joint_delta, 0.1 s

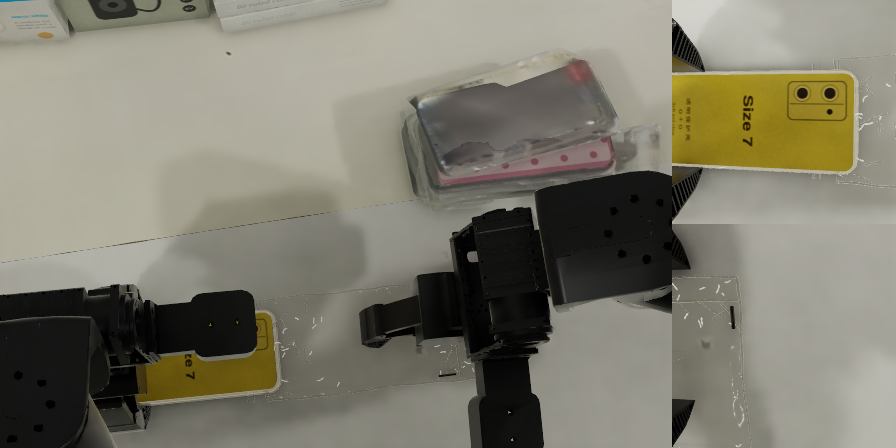R joints -34 -40 74 -101 58 -25 63, 271 -68 -5, 1 18 -98, 4 98 18, 94. L joints -22 50 -69 -121 -40 64 -70, 279 203 9, 0 2 -100, -100 5 0, 75. Camera 156 34 889, 25 -4 -97, -15 -99 0

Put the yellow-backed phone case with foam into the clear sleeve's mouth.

R501502501501499499500500 L486470476508475524481485
